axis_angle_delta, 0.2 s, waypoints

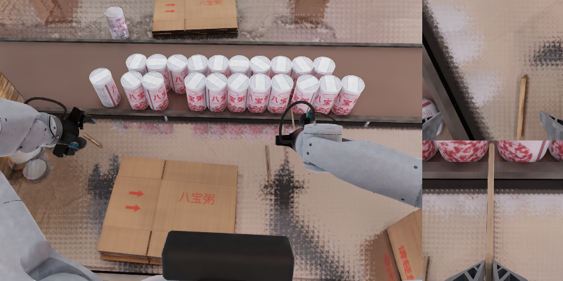R 501 -187 80, 57 1 -82, 1 -100 0, 4. L 496 422 85, 50 -20 -84, -73 43 -53, 70. Camera 9 4 880, 51 6 -86, 6 -100 -3

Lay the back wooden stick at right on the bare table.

right position: -0.7 0.0 0.4; rotation: 0.72 -0.43 -0.55 0.2; gripper: 0.0
left position: 0.0 0.0 0.0; gripper: 7.0
